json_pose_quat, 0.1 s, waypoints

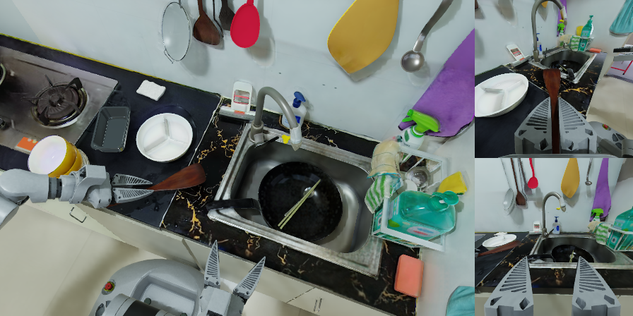R 346 -250 302, 94 2 -34, 2 -100 -1, 119. L 444 81 251, 48 -66 -57, -80 -59 0, 17. Camera 184 -309 1157, 44 16 -88, 34 -94 -1
{"right": {"position": [0.346, -0.250, 0.302], "rotation": [0.011, -0.817, -0.006, -0.576], "gripper": 0.119}, "left": {"position": [0.444, 0.081, 0.251], "rotation": [0.209, 0.792, -0.399, 0.411], "gripper": 0.017}}

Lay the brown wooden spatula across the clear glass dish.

{"left": {"rotation": [0.209, 0.791, -0.402, 0.411], "gripper": 0.010}}
